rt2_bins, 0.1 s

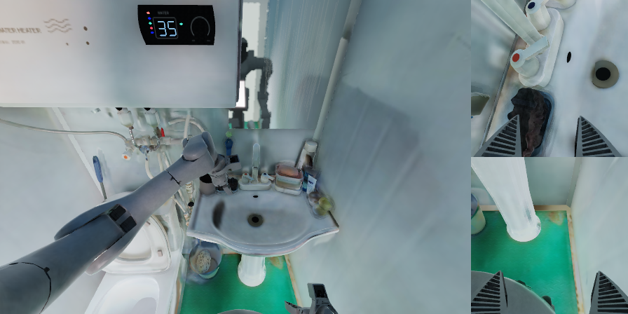R 299 -242 -103, 49 -2 -87, -2 -100 1, 119. L 657 48 194, 42 -24 -88, -90 -23 -37, 73. Base. Camera 46 25 744, 84 -1 -54, -1 -100 0

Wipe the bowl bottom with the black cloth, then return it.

0 128 128 128 128 128 128 2 128 128 128 128 128 128 98 132 128 128
